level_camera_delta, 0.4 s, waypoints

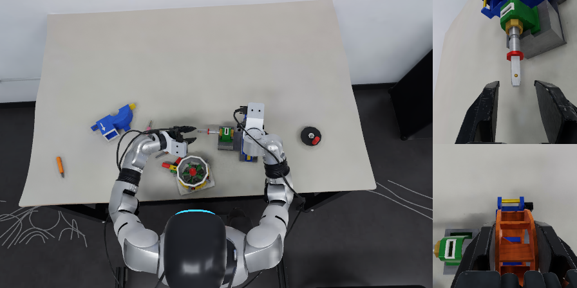R 106 910 399, 5 72 70, 100 0 -7, 30. L -81 960 379, 80 45 40, -5 71 -71, 31. Camera 1051, -1 94 34, 100 1 0

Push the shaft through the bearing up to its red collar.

R501510501500499501488 L507505504500500500501
